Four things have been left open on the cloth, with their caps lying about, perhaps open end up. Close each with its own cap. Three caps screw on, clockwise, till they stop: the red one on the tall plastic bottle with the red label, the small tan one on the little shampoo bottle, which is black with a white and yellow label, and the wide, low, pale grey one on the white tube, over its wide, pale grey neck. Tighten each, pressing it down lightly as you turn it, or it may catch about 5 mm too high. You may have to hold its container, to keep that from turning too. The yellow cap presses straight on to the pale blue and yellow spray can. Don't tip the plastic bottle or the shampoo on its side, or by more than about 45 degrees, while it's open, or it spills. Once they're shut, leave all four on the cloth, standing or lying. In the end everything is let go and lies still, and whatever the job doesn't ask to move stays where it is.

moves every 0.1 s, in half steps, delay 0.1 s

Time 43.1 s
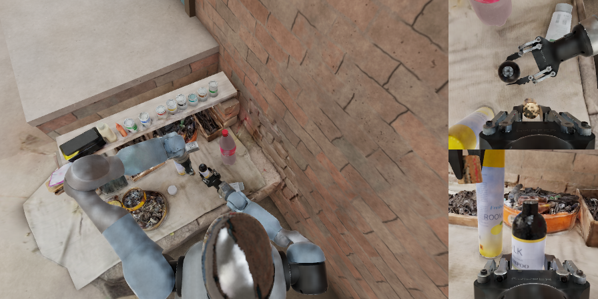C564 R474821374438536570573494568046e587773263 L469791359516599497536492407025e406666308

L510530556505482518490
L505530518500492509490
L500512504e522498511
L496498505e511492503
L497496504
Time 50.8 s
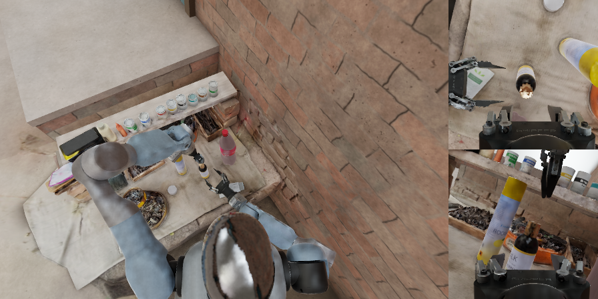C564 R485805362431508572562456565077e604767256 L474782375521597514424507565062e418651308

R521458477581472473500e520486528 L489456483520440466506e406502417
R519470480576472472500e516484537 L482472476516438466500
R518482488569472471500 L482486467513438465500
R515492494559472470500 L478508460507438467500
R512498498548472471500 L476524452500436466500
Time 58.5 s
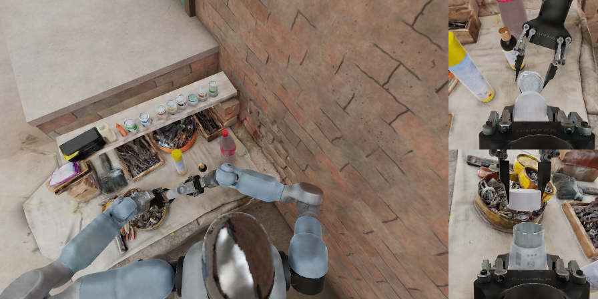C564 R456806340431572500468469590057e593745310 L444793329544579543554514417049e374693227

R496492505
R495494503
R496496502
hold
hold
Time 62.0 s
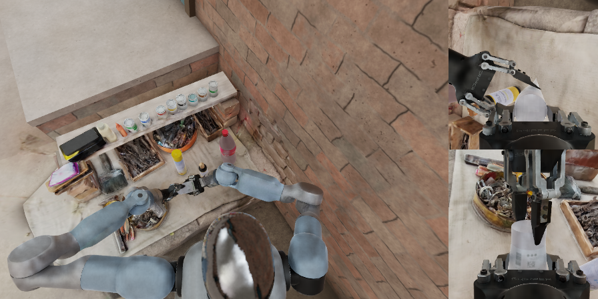C564 R456806341431572501469469590057e593745310 L453798338543580541434559454049e373688249

R495496496 L502502499531558531490
R495496496 L499500498531558531490
R495496496 L501500497531560531490
R497496495 L502502499531560531490
R498498496 L500500500500500500490
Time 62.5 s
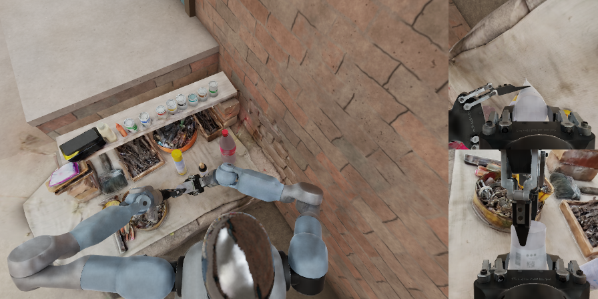C564 R455805340430571501469468590056e593745310 L452798339542581541409537521049e373688249

R500502500500500500460 L500500500500500500490
R501502502500500500460 L499500503510518510490
R503502501500500500460 L500498500504506503490
hold
hold
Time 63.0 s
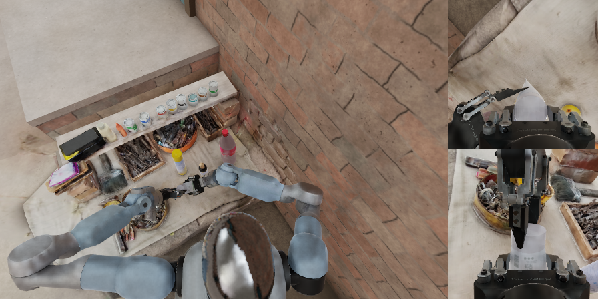C564 R455805340430571501469468589055e593745310 L452798339543581541410537521049e373688250

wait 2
L501500502506510506490
L501500502510518510490
L500500500500500500490
L500500500500500500490
L499498503504506503490
hold
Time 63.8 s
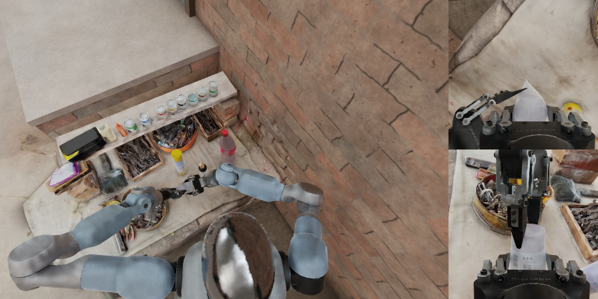C564 R455805340430571501469468589055e593745310 L452799339542581541410533528049e373688250

hold
hold
hold
L501500502500500500525
L501500502500500500525
L501498502500500500521
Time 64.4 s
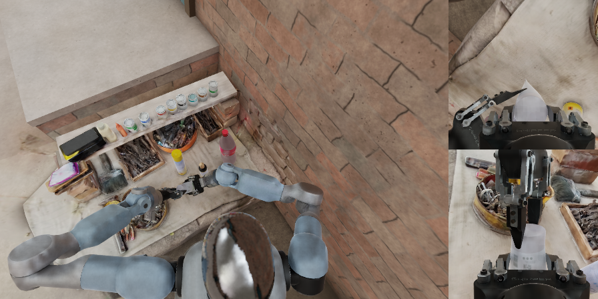C564 R455805340430571501469468589055e593745310 L452799339542581541410533528066e373688249

L500498500500500500507
hold
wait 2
L487476489
L476454477
R523506487501492486490 L464420467
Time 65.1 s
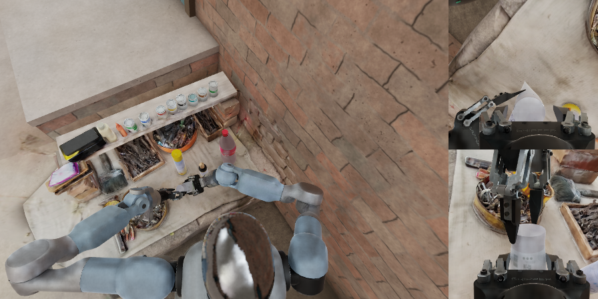C564 R455805340430571501469468589055e593744311 L450796336542582540410533528072e373689243

R544510476505484472490 L458398457
R573510478511476457490 L462408468
R596518479512470448490 L471426477e524498418
R603526496514468447490 L484460488e509476467
R598532508513468449490 L496492493
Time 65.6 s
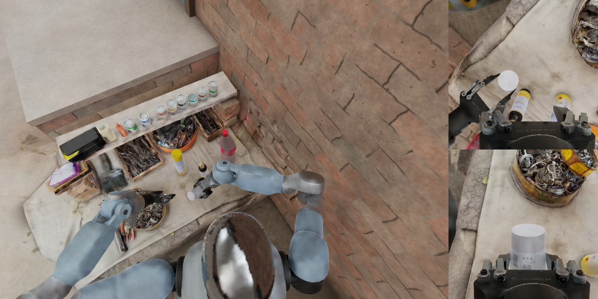C564 R476811335463593495440480577055e590731321 L440776328542581541410533528072e377695215

R596546520511470446490 L504502495
R593554531512470443490e430456539
R571560541511472450490e419476527
R552566544509478458490 Le497476506
R531548535505490477490 Le496474509
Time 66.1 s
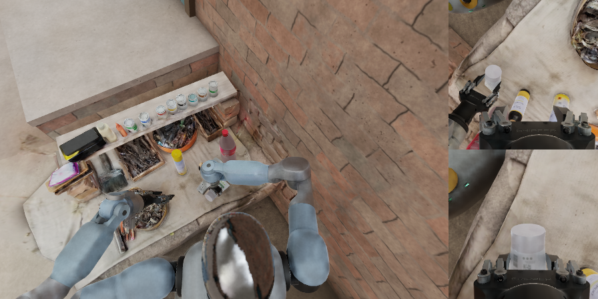C564 R496825341508600500418507557055e577720330 L441776328542581541410533528072e378693214

R515526524502498492490 L501502497
R507512512
R501506502
hold
hold
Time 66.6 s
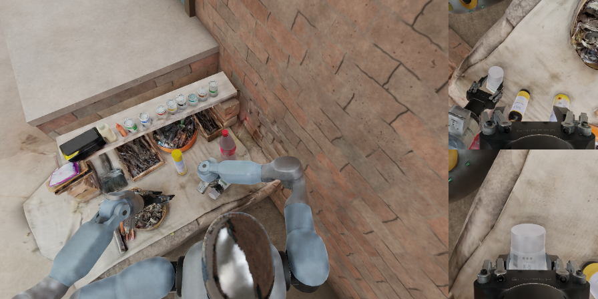C564 R498828344512599501418509557055e572720330 L441776327542581541410533528072e377691215

hold
hold
hold
hold
R500506500
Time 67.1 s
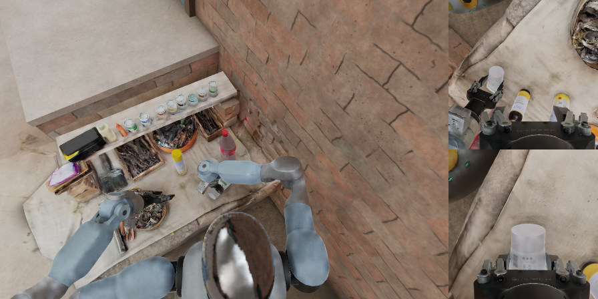C564 R498828344512599501418509557055e572720330 L441776327542581541410533528072e377690215

R500510500
R502510499
R503510501
R500510500
R500510500
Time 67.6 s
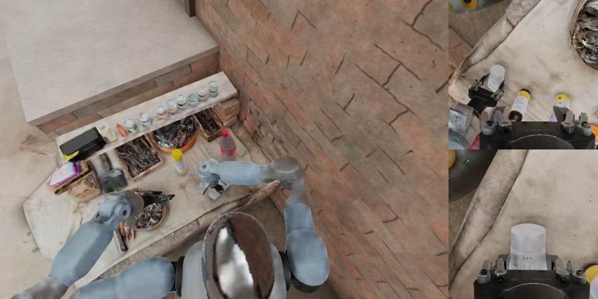C564 R498830345512599501418509557055e571721330 L441776327542581541410533528072e377690215

R500510500
R500512500
R500514500
R503514501
R500500500
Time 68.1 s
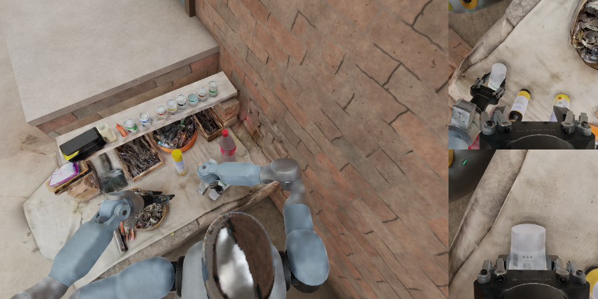C564 R498832344512599501418509557055e570722329 L441776327542581541410533528072e377690215

hold
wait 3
R502500499500500500524
R502500499500500500524
R502500499500500500521
R501500502500500500507
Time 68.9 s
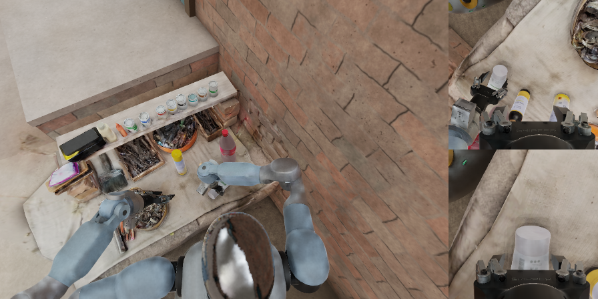C564 R498832344512599501418509556074e571722329 L441776327542581541410533528072e377690215

hold
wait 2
R503492501
R503484501
R506458499
R508436498
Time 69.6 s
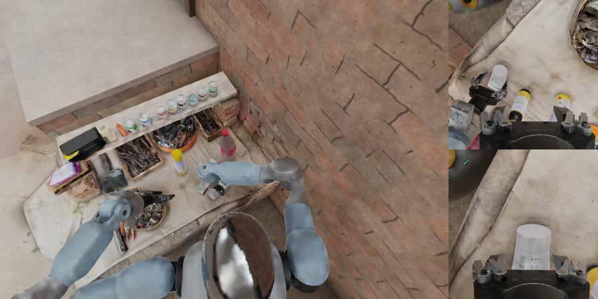C564 R499830344512599501418509556077e572721330 L441776327542581541410533528072e377690215

R512420500
R515416498
R516424500e524436514
R513432499e518434513
R509460504
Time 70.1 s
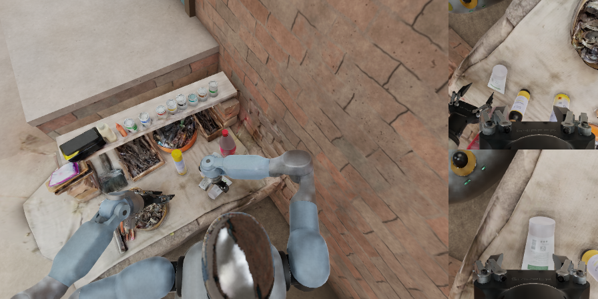C564 R503811344512599501418509557077e578710333 L441776327542581541410533528072e377690215

R503488501
hold
hold
hold
hold
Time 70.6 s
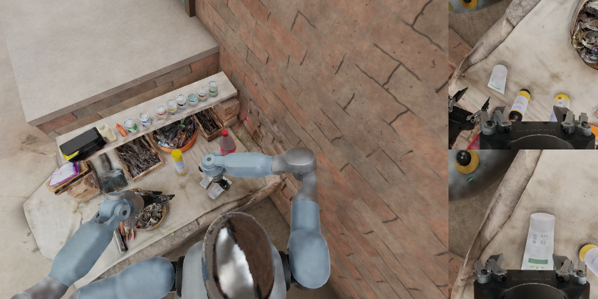C564 R503808344512599502418509556077e579705333 L441776327542581541410533528072e377690215

hold
hold
hold
hold
hold
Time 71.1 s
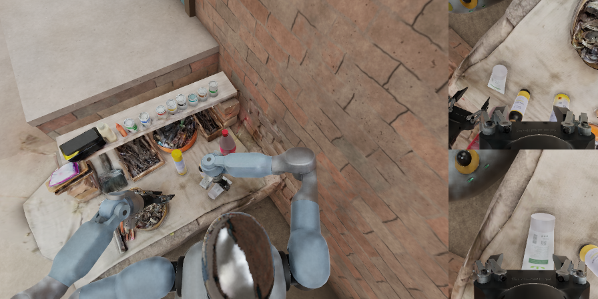C564 R503808344512599501418509556077e579705333 L441776327542581541410533528072e377690215

hold
hold
hold
hold
hold
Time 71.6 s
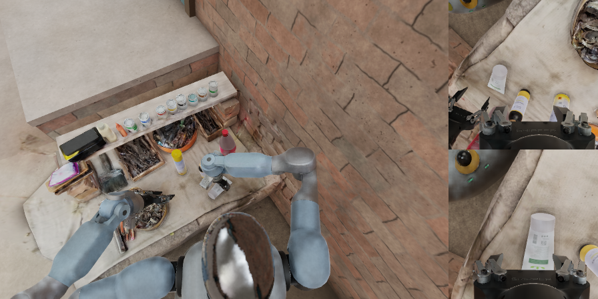C564 R503808344512599501418509556077e579705333 L441776327542581541410533528072e377690215

done
